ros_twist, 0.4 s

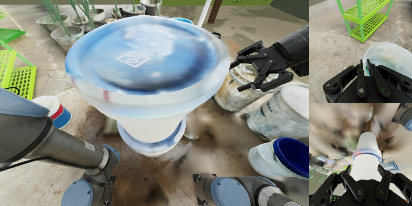R 331 -261 534, 5 66 -75, -99 -4 -11, 87. L 382 793 197, 34 67 -66, 89 -45 -1, 16. Camera 76 -1 767, 57 -1 -82, -1 -100 0

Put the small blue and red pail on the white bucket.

right_twist: {linear: {x: 0.000, y: 0.000, z: 0.000}, angular: {x: 0.00, y: 0.00, z: 0.00}}
right_gripper: {position: 0.088}
left_twist: {linear: {x: 0.000, y: -0.009, z: 0.042}, angular: {x: 0.00, y: -0.02, z: -0.01}}
left_gripper: {position: 0.000}
